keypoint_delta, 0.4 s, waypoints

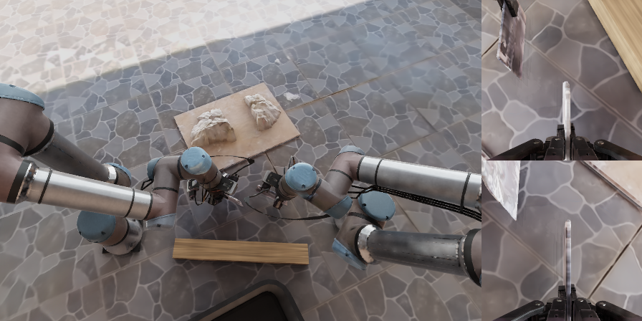R 136 957 327, -7 99 15, 45 -10 89, 6. L -73 953 328, 21 98 -1, -44 9 -89, 6. Camera 1059, -1 89 45, 100 1 0

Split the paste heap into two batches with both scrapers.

R513504376504499512485498504 L455504371500501539481499532
